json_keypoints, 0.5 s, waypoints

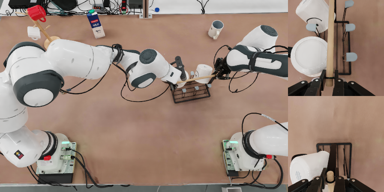R 361 -370 178, -4 20 -98, -99 -17 0, 20. L 322 -149 161, 7 -46 -89, -99 -17 1, 20. Camera -88 22 1041, 36 1 -93, 0 -100 -1
{"right": {"points": [365.1, -394.8, 295.9, 380.4, -367.1, 178.4, 341.2, -373.7, 178.5]}, "left": {"points": [313.6, -93.6, 266.9, 302.1, -152.3, 160.9, 341.8, -145.4, 160.4]}}

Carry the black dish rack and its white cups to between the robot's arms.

{"right": {"points": [360.1, -376.5, 313.4, 366.5, -343.4, 197.8, 346.4, -346.5, 197.6]}, "left": {"points": [317.8, -120.5, 305.0, 316.9, -171.9, 196.1, 336.7, -168.6, 196.2]}}
